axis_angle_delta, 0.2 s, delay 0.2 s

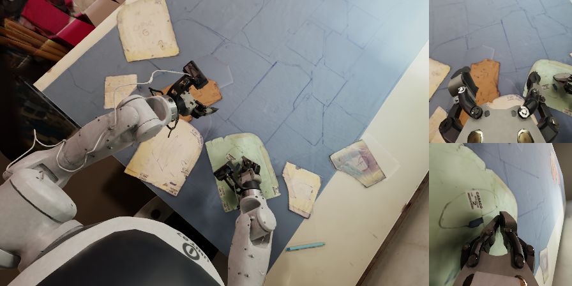R 404 29 19, 65 59 -49, 71 -23 67, 0. L 445 255 173, 81 -15 -57, -21 -98 -5, 108. Camera 216 22 882, 18 15 -97, 64 -77 0

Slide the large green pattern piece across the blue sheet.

right position: -4.6 -3.8 -0.6; rotation: -0.55 0.81 -0.18 0.9
left position: -1.8 5.9 -2.6; rotation: 0.97 -0.10 -0.21 7.8; gripper: 8.3
